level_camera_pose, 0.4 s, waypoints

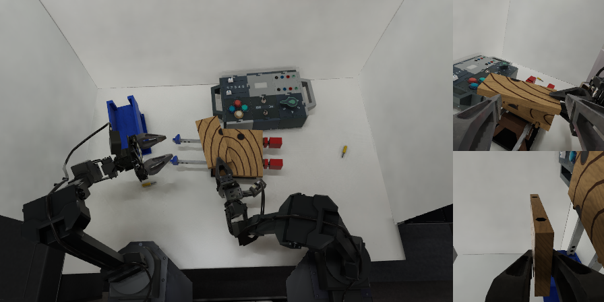R -28 836 317, -28 1 96, 2 100 -1, 16. L -182 761 335, 93 0 38, 37 -21 -91, 67. Camera 1017, -1 92 39, 100 1 0
R493709329472501596502600499016 L454690334593500538537479409067

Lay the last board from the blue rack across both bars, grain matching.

R482713329495501600501600499000 L451688337592500538538504408067
